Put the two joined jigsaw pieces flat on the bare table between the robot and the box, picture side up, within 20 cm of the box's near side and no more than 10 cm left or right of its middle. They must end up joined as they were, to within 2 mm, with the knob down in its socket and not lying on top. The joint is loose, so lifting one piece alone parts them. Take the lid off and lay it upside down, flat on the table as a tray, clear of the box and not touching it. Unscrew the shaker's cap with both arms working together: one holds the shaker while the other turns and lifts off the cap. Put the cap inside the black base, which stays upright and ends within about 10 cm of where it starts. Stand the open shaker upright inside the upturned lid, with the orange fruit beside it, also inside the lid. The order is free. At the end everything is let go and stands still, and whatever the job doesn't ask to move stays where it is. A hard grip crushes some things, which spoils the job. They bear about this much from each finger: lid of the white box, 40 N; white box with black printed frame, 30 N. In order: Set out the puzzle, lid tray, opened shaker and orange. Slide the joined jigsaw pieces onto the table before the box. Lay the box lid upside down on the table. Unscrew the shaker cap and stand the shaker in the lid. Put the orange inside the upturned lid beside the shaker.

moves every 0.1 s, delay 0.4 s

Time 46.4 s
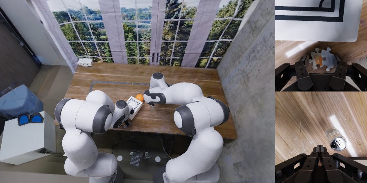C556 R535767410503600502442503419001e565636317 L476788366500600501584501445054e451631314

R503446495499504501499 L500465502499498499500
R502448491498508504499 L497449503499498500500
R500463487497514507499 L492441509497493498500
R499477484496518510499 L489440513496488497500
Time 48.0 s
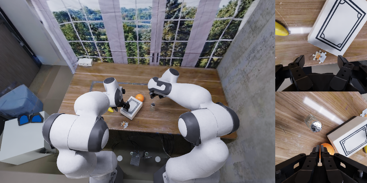C556 R530751408467594503414471459008e567630306 L473758382518598487598481495072e449625296

R496500481492525510500 L503493523484478492500
R496500481491525510500 L504493524483479492500
R496500481490525510500 L504496524483479492500
R496499482490524510495 L504498525483480493500
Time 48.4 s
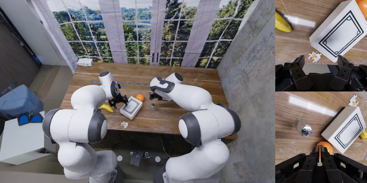C556 R528752406455589506412457481004e567630305 L472755388526595481595478521072e447627303

R495499482489524510514 L504502525482480493495
R495499482489524510500 L505504525482480493495
R495499482488524510505 L505507526481480493500
R495499481488523509495 L505509527481481494500
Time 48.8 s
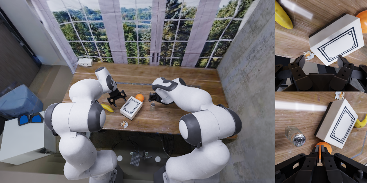C556 R526754403446583511417445506004e567629304 L470754395535590474587479545072e444630313

R495499481487523509492 L505510527481481494500
R495499482487523510500 L505510528481482494500
R495499482487523510500 L505508525483484494500
R495499482487523510500 L506505522486487494500
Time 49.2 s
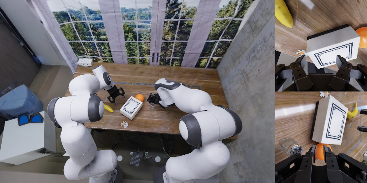C556 R524755401438577516428437529012e567629304 L469758401544584468575486565067e440636323

R495499481486523510500 L507499516491491494500
R495499481486522510500 L508493511495495494500
R494498481486522510500 L508488506497498495500
R494498481486522511500 L508485504499499495500
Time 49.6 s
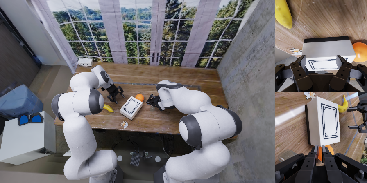C556 R522756398434571522445434551008e567629303 L468764407551577462561498579067e437644334

R494498481485522511500 L508484503499500495500
R493498481485522511500 L508485502499500495500
R492498481486521511500 L508486501499500495500
R492498480486521511500 L508487501499500495500
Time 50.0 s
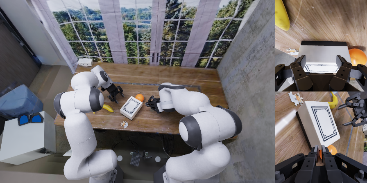C556 R520758396431566528466435568008e566629302 L468767410554575461557502582067e436648338

R491498480486521512505 L507487501499500495500
R491498480486521512505 L507487501500499495500
R491497480486521512500 L507487502500499495500
R490497480486521513500 L507487502500499496500
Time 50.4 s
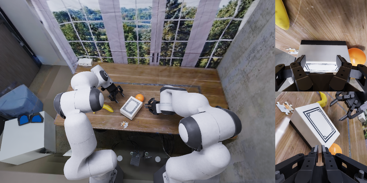C556 R519760393430562536490442581008e566629302 L468766410554575461557502582067e436648338

R490496481487521513500 L507487501500500496500
R490496481488520512500 L507487501500500496500
R492495484490514509500 L507487501500500496500
R493494484491513509500 L507487501500500496500
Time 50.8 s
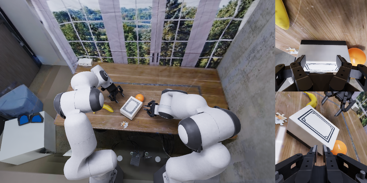C556 R517762390432558544515453587013e565628301 L468766410554574461557503582067e436648339

R494494486491513509500 L507487501500500496500
R494494486492513509500 L507488501500500496500
R493495485492513509500 L505490500500500497500
R493495485492512509500 L503493499
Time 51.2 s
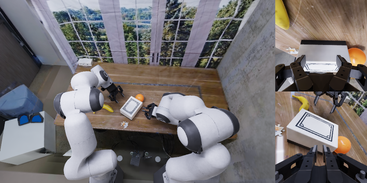C556 R514763387434556550536464586013e564628301 L468766410554574461556503583067e436648339

R494493487494508507500 L502495499
R496492489496505505500 L502496498
R497491491498503503500 L501496498
R497491491499502503500 L501496498
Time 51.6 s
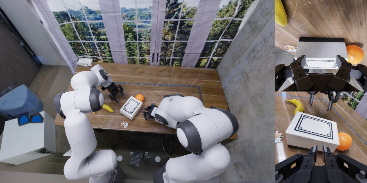C556 R513764385438555555549473583013e563628300 L470764411556573461556502583067e436648339

R497491491 L501496498
R497492491 L501496498
R497492491 L501496498
R497492491 L501496499
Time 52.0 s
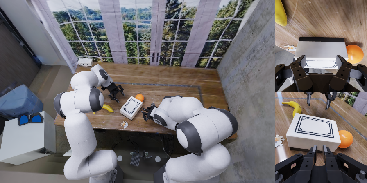C556 R513764385439555557555477581013e563628300 L470764411556573461556502583067e436648338

R497492491 L501497499
R497491491 L501497499
R497492492 L501498499
R498493495 L500498499
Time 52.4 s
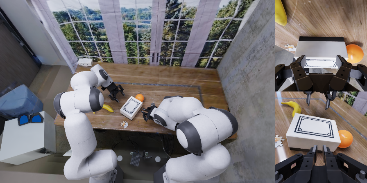C556 R513764384439555557555478580013e563628300 L470763411556573460556502583067e435648338

R498495497 L500499499
R498496498
R498497498
R498498497
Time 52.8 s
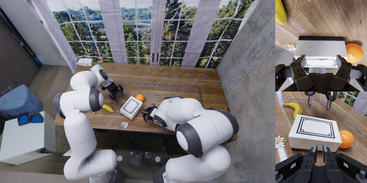C556 R513763383439555557555478580013e562628298 L470763411557572461556501583067e435648338

R498498497
R498498498
R498497498
R498497498
R498497498
R498497498
R498498498
R499498498
R500499498
R500499499
hold
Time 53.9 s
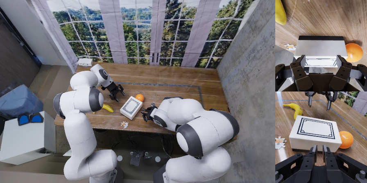C556 R512763383438554557556479580013e562627297 L470763411557572461556501583067e435648338

hold
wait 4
R498507502 L500508500
R497515505 L501515501
R495528507 L503528501
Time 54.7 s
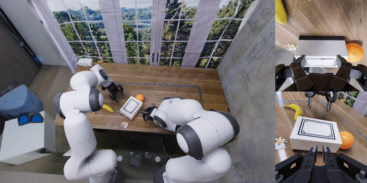C556 R512762382438554557556479580013e562627297 L470763411557572460556501583067e435648338

R494541510 L505540503
R492548513 L508545503
R492551516 L510547503
R490541518 L513535501
R489531519500499497500 L515523500
R486521520500499497500 L517513498
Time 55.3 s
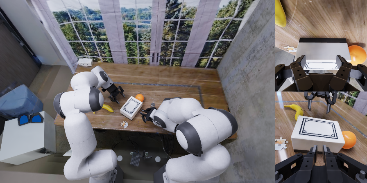C556 R510766382437553557556480580013e562629301 L470767409557572460556501583067e435649339

R485514521501499497500 L517508497
R486513519501499496500 L516507496
R488513517500499496500 L514506495
R492514514500499496500 L510504496
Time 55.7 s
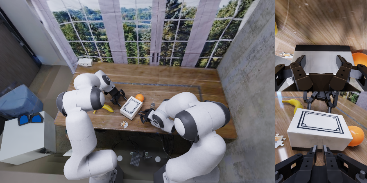C556 R507774384437553557556481580013e563633312 L474776407558571460556501583067e435652342

R492514513500499497500 L511504495
R490490513 L514480492
R488465513 L516456490
R488441512 L516433488
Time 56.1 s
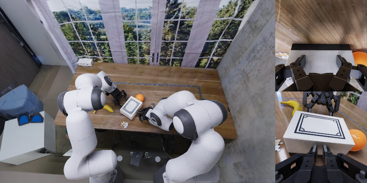C556 R504774387437553557556481580013e562634314 L477777407557572460556500583067e436652342

R487420509 L516417486
R490432506 L513436486497500500500
R492451501503498500500 L511461485496500500500
R494474499503498501500 L510487484495500499500
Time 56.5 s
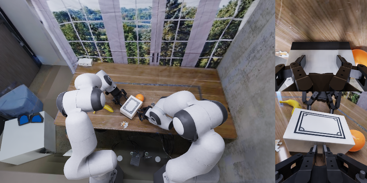C556 R504771388438555556556481580013e562633311 L476772408557573463556499583067e437649339

R495491501 L509504488494500499500
R496499505 L508510493494500499500
R496501509 L507510498494500500500
R496500511 L506509501495500500500
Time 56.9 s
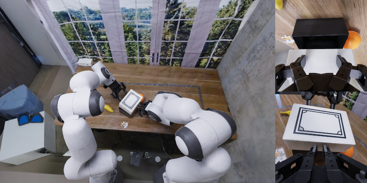C556 R504755389439555557557480580013e561627296 L476752408556575465556496583067e439640330

R496500511 L506508501495500500500
R496500511 L506506501496500500500
R496500511 L506505501496500500500
R496500511 L507505502496500500500
